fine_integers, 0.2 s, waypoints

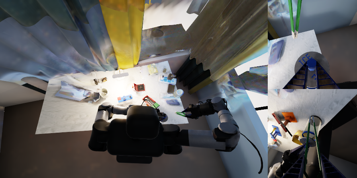R 169 -404 241, -7 58 -81, -82 -49 -28, 32. L 141 -259 166, -7 -87 -50, -100 8 0, 18. Camera 42 21 1297, 30 0 -95, 3 -100 1
16891,-40427,24082,-23007,11813,4669,3230,14092,-25928,16638,15087,-16296,8731,1796

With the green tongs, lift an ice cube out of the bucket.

16902,-40427,24083,-22998,11808,4641,0,14107,-25864,16145,15342,-16713,8374,1556
